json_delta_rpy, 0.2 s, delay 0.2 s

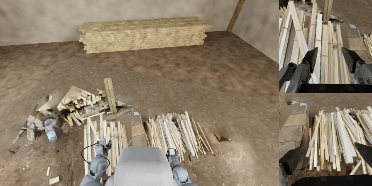R 433 -222 247, 82 11 -56, 14 -99 2, 101. L 432 271 384, 80 8 -59, 18 -98 11, 51. Camera -99 8 1463, 70 1 -71, 1 -100 0

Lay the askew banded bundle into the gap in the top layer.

{"left": {"position": {"x": 8.6, "y": 23.9, "z": 2.5}, "rotation": {"roll": -1.8, "pitch": 7.5, "yaw": 6.5}, "grip": 0.49}}
